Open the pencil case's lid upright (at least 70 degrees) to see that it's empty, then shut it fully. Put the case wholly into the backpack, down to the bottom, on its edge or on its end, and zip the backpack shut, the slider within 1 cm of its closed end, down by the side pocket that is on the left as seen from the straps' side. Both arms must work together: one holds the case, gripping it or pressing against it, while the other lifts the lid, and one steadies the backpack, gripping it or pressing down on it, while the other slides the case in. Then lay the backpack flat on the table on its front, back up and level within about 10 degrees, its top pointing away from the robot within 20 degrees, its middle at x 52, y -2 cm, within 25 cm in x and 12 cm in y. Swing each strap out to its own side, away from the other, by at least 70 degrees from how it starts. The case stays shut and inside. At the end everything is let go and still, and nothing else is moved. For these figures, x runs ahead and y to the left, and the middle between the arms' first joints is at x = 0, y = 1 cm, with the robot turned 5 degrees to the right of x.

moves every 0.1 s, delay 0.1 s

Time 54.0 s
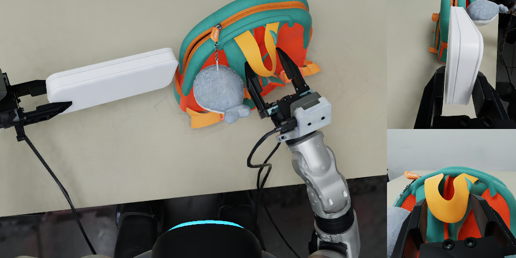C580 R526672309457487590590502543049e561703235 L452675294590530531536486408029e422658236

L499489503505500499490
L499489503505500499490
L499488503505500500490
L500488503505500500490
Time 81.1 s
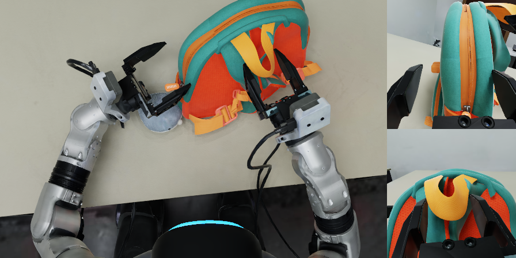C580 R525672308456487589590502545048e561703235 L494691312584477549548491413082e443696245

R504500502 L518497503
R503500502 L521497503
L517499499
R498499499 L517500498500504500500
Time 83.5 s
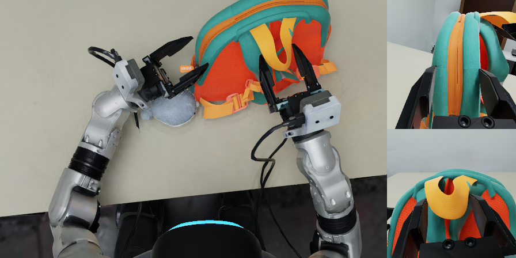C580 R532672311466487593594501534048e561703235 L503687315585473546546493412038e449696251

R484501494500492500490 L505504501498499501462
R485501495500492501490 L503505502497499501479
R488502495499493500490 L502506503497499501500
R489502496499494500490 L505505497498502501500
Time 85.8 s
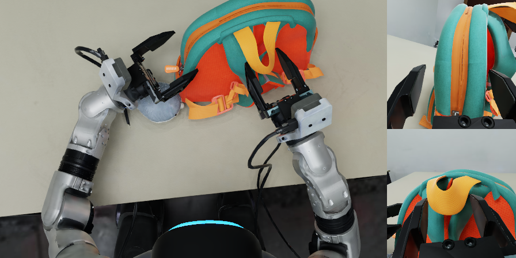C580 R525672308456486589589502545047e561703235 L496690316585477548547491412081e447694251

R506502503499503499490 L494500501501510499500
R506502503499503499490 L495500500501510499500
R506502503499503499490 L496501500501510498500
R506502503499503499490 L496501499501511498500
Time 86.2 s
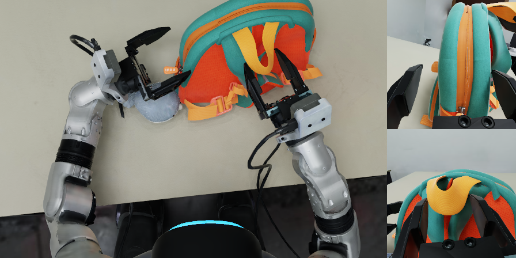C580 R525672308456486589589502545047e561703235 L494691317590477538537491407082e449692255

R506502503499503499490 L497500499501507498500
R506502503499503499490 L498500498501504499500
R505501503500503499490 L501498497
R503501502 L503496498
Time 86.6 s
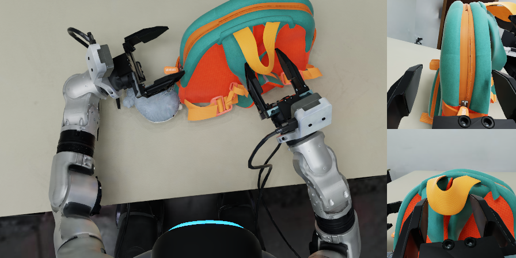C580 R525672308456487589589502545047e561703235 L493692317591477534532490406082e451690258

R503501502 L503495498
R503501502 L503495498
R502501502 L503495497
R502501501 L503495497
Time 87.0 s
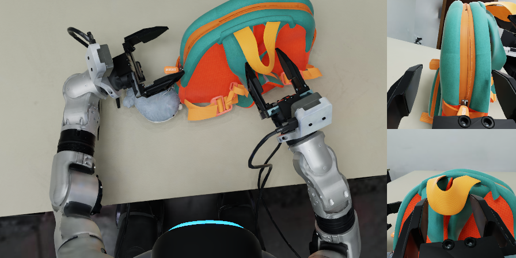C580 R526672308456487589590502544047e561703235 L492692317591477533532490406082e451690258

R502500501 L503495497
R502501501 L503496498
R502501501 L502496498
R502501501 L502497498
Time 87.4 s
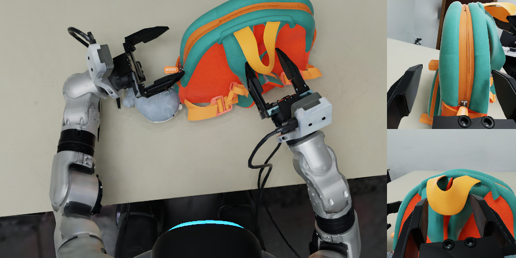C580 R526672308456487589590502544047e561703235 L493692317591477533531490406082e451690258

R502501501 L503496498
R502501501 L503496498
R502500501 L503495498
R502500501 L503495497
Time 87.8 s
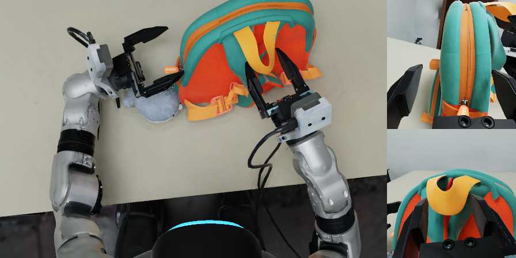C580 R526672308456487589590501544047e561703235 L492692317591477533532489406082e451690258

L504495497
L504495497
L503496498
L503497498
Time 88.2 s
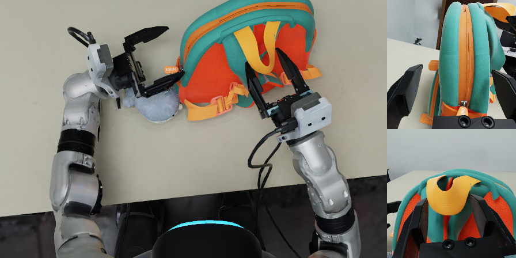C580 R526672308457487589590501544047e561703235 L493692317591476533531490406082e451690258

L503497498
L503496498
L503495497
L503495497
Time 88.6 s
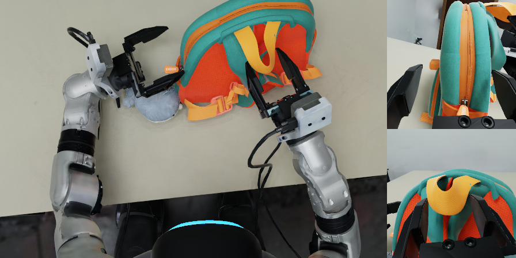C580 R526672309457487589590501544047e561703235 L493692317591477533532490406082e451690258

L503495497
L503496498
L502497498
L502497498
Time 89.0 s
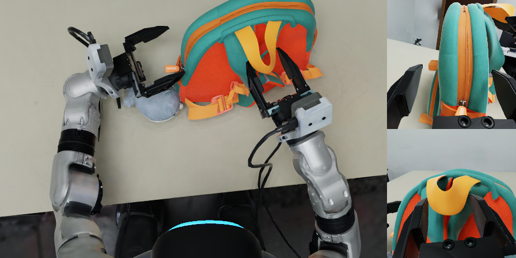C580 R526672309457487589590501543047e561703235 L493692317591476533531490406082e451690258

L503497498
L503496497
L503496497
L506495494502496500500
L509495492502492500500
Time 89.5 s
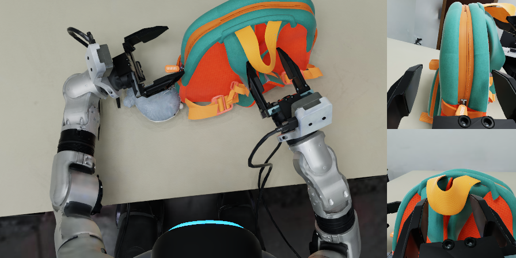C580 R526672309457487589590501543047e561703235 L492692317591476535533489406082e451690257

L517493492502494500500
L524490497503498500500
L524493501
L522496501
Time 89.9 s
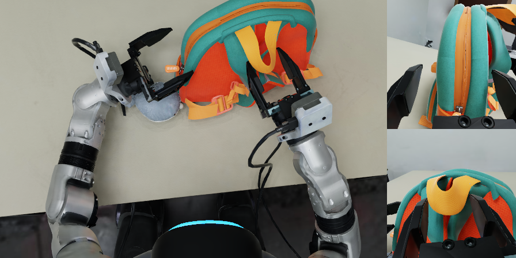C580 R526672309457487589590501543047e561703235 L496691317587476543541490410082e449694253

L519496501
L513497499
L511497499
L512497498
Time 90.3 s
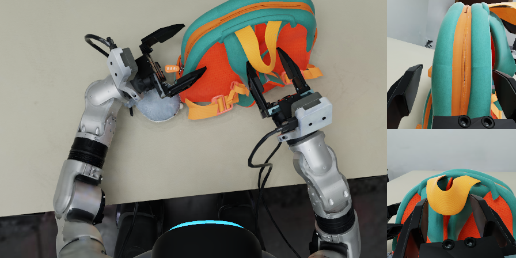C580 R526672309457487589590501543047e561703235 L501691318587477543542490410082e452694255

L513496499
L513496499
L512496499
L511497498
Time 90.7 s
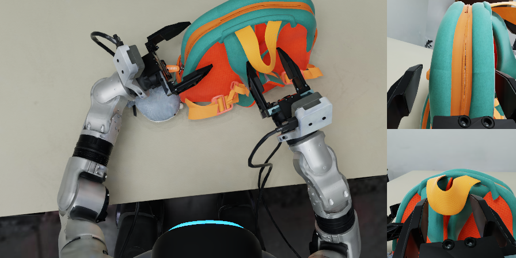C580 R526672309457487589590501543047e561703235 L504690319587477543542490410082e453693256

L508497497
L507496497502502500500
L506496496502502499500
L506496496502503499500
